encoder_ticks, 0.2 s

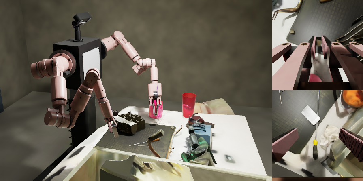R joints -72 55 122 -128 56 136 -17, 391 -432 174, 29 3 -96, 64 -75 17, 81. L joints -135 -92 143 -85 -35 79 -11, 465 48 104, 18 -38 -91, -89 -45 1, 12. Camera 940 -1614 885, -32 88 -34, 94 34 0
1229,2671,3432,589,2688,3595,1856,81,510,998,3674,1082,1652,2949,1920,12

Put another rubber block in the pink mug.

1229,2671,3432,589,2688,3595,1856,81,464,1040,3661,1027,1582,3085,1886,0
